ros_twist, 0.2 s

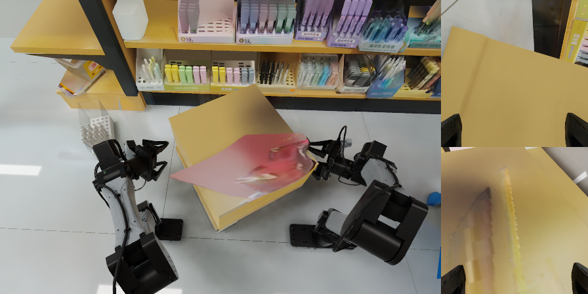R 228 -216 149, 50 83 -24, -25 -13 -96, 79. L 213 246 139, 69 -54 -49, 48 -16 86, 76. Camera -166 40 857, 50 3 -87, 5 -100 0

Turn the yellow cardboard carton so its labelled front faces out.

right_twist: {linear: {x: 0.008, y: 0.009, z: -0.009}, angular: {x: -0.01, y: 0.05, z: -0.01}}
right_gripper: {position: 0.079}
left_twist: {linear: {x: -0.006, y: -0.044, z: 0.011}, angular: {x: -0.21, y: -0.07, z: 0.41}}
left_gripper: {position: 0.076}
